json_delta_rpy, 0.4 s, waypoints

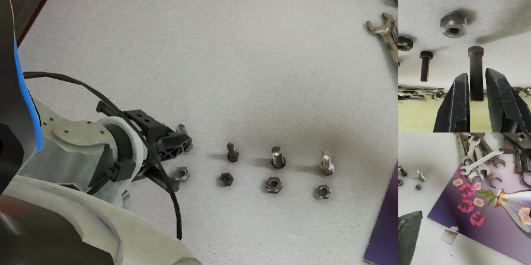R 164 -273 193, 74 34 -58, 41 -91 -2, 82. L 238 55 36, 61 -19 -77, 30 95 1, 11. Camera -64 -220 701, 40 33 -85, 38 -91 -17

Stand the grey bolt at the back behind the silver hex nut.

{"right": {"position": {"x": 0.0, "y": 0.1, "z": 0.1}}, "left": {"position": {"x": -1.3, "y": -0.2, "z": -1.1}, "rotation": {"roll": -0.1, "pitch": -0.1, "yaw": -0.2}, "grip": 0.00}}
